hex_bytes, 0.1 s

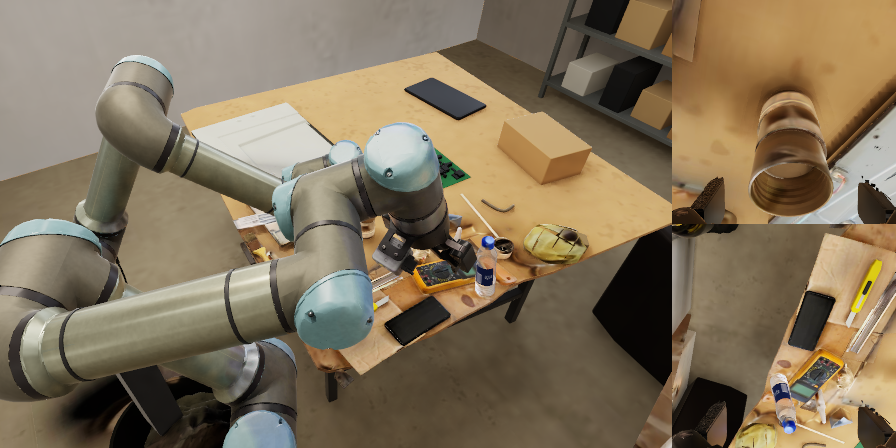R 159 567 519, 30 89 35, -76 0 65, 88. L 83 881 983, 20 88 43, -90 0 43, 87. Camera 993, 0 69 72, 100 0 0

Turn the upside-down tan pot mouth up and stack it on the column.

8008008008008008000007DD8017BD800800800017
